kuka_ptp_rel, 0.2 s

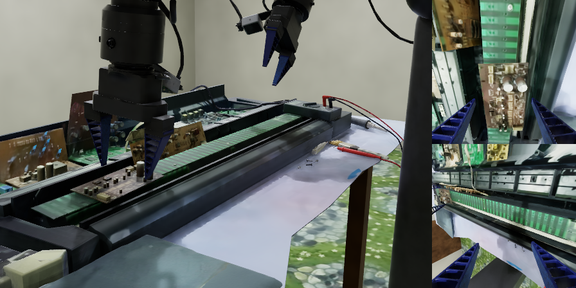R joints -25 -38 9 -82 -77 86 -86, 353 -179 173, 6 63 -78, 8 -78 -62, 77. L joints -38 55 -55 -90 53 66 133, 353 287 83, 8 0 -100, -100 -4 -8, 83. Camera -155 822 314, 53 -81 -26, -84 -54 0

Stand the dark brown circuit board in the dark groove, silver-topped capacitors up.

R: GRIP(77.6)
L: PTP_REL {A1 0.07, A2 -0.74, A3 -0.26, A4 1.20, A5 -0.32, A6 -0.63, A7 0.34}
L: GRIP(84.2)
